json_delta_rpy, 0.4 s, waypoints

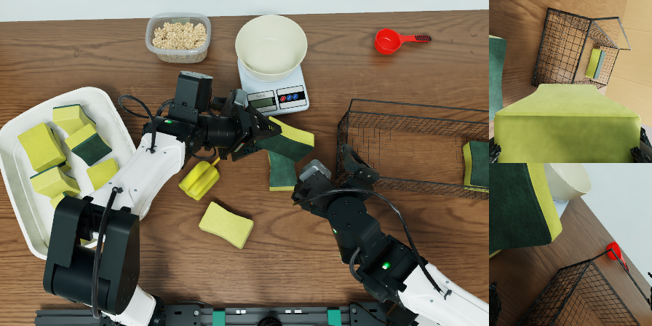R 280 -109 176, 93 11 -35, 34 -61 72, 90. L 347 7 165, 13 -85 -50, 16 -48 86, 50. Camera 17 26 915, 34 3 -94, -1 -100 -4

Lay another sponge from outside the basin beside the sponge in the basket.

{"right": {"position": {"x": -7.0, "y": 56.7, "z": -16.8}, "rotation": {"roll": -11.7, "pitch": -9.3, "yaw": 11.5}, "grip": 0.98}, "left": {"position": {"x": -0.1, "y": 2.8, "z": 1.2}, "rotation": {"roll": -2.7, "pitch": 6.7, "yaw": 3.1}, "grip": 0.50}}
